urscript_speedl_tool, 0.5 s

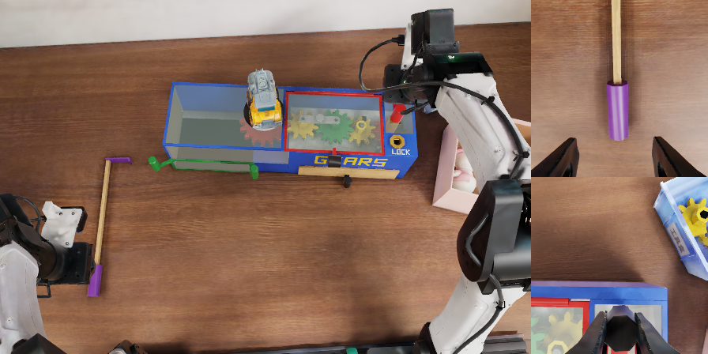R 250 728 475, 1 87 48, 100 2 -5, 18. L -350 796 145, 0 99 10, 100 -1 2, 46. Camera 885, -1 93 37, 100 1 0

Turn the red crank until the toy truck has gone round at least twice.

speedl(in_tool([-0.019, 0.017, -0.012, 0.01, 0.00, 0.00]), a=5) # right
rq_move(219) # right
speedl(in_tool([0.000, 0.000, 0.000, 0.00, 0.00, 0.00]), a=5) # left
rq_move(137) # left
